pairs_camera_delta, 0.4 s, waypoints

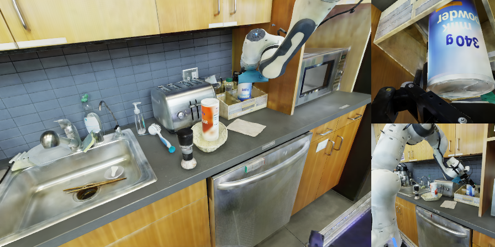R 341 -229 1030, 17 37 91, -98 2 18, 84. Camera 450, -10 -89 -44

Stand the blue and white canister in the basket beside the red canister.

rotation rx=+0.0 ry=+0.1 rz=+0.0 grip=-50
